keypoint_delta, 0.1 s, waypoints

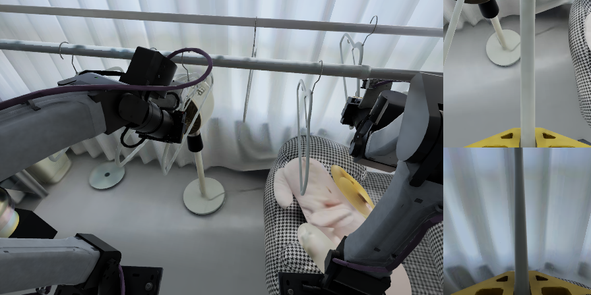R 371 419 551, 17 14 97, 98 1 -18, 5. L -116 394 410, 15 80 59, 97 0 -24, 6. Camera 568, -1 74 67, 100 1 0

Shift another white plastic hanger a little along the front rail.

R500513498504508497494508499 L510494502486495511495495506
